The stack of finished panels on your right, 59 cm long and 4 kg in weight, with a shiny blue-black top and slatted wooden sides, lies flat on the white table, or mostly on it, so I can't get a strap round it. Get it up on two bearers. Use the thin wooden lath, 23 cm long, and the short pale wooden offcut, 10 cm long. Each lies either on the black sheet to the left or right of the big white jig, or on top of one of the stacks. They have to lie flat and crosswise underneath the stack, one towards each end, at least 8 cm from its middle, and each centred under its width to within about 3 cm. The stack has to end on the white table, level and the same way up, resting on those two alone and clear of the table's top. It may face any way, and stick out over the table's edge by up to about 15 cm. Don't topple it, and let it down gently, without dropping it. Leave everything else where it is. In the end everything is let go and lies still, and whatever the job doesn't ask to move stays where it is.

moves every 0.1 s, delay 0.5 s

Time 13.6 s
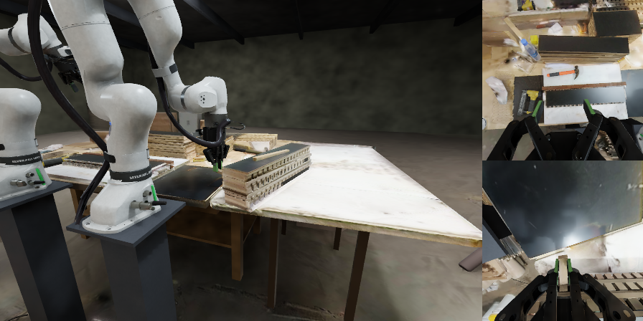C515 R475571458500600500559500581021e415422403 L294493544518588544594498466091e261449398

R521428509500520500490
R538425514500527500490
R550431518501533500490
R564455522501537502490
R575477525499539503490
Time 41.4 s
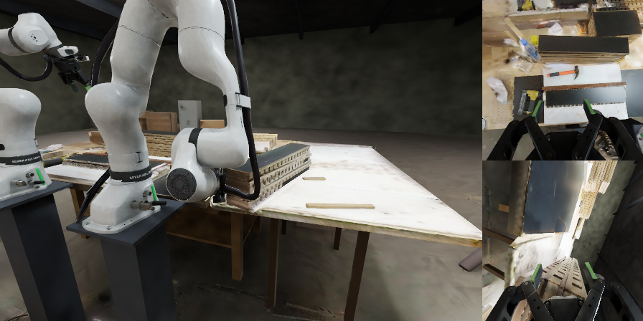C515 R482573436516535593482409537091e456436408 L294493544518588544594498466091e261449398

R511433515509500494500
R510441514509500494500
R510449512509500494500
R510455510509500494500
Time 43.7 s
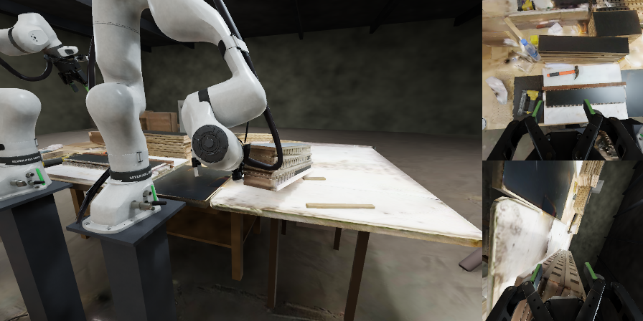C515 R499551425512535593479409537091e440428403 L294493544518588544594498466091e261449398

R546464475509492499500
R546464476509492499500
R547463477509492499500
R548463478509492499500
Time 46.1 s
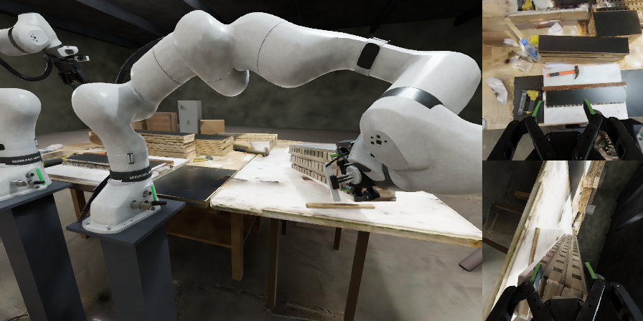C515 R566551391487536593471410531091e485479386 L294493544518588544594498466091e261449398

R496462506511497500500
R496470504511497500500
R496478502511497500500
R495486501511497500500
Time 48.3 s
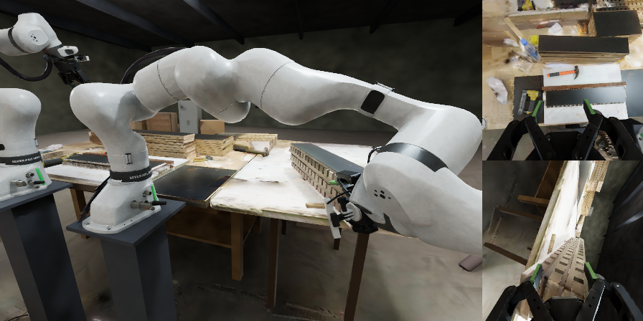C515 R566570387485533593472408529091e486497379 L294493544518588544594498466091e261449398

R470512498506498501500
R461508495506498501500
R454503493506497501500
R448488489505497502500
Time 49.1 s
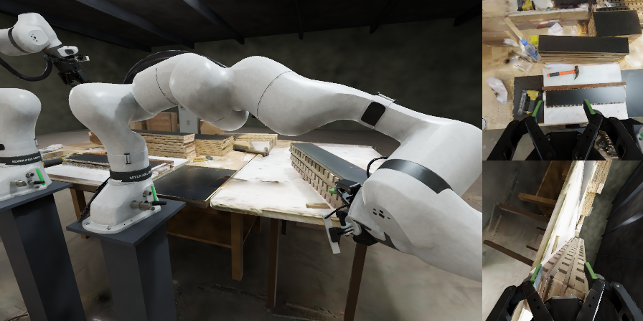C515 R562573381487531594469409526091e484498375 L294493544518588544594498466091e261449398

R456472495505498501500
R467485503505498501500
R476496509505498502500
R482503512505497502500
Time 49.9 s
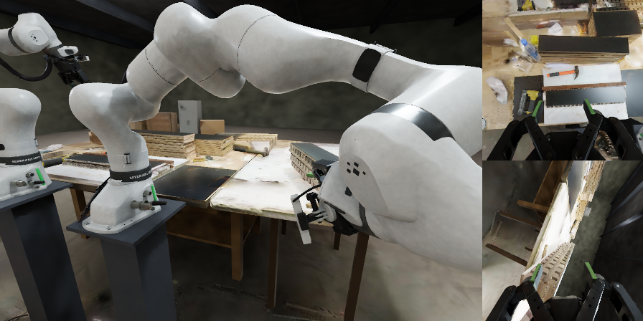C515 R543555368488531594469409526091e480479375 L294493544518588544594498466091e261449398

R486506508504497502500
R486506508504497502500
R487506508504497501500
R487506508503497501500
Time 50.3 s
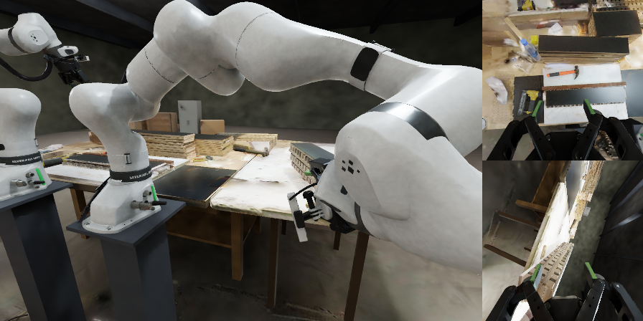C515 R543555369487530594469408525091e480478376 L294493544518588544594498466091e261449398

R487506507503497501500
R487506507503497502500
R488506508503497502500
R488506508503496502500
R488506508503496502500
R488506508503497502500
R487506507503497502500
R487506507503497502500
R487506507503497502500
R487506507503497502500
R487506507504497502500
R489505507504497501500
R493504506503498500500
R496503504502498500500
R497502504
R497502503
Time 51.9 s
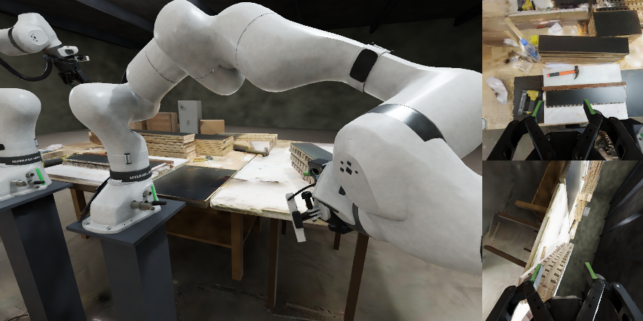C515 R541556370486530594470408525091e480478376 L294493544518588544594498466091e261449398

R497502503
R497502503
R497502503
R497502503
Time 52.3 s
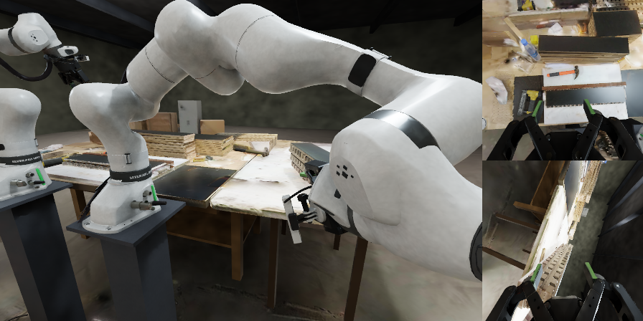C515 R540556371485529595470408524091e480478377 L294493544518588544594498466091e261449398

R497501503
R498501501
hold
hold
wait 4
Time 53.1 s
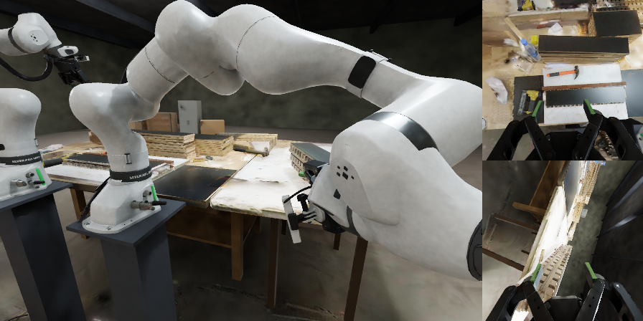C515 R539556371484528595470407522091e481478377 L294493544518588544594498466091e261449398

hold
hold
hold
hold
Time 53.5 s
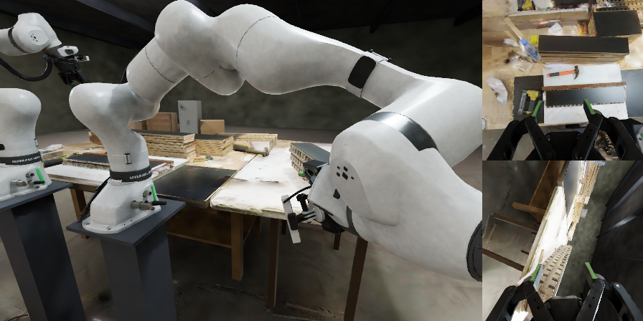C515 R539556371484528595470407522091e481478377 L294493544518588544594498466091e261449398

done
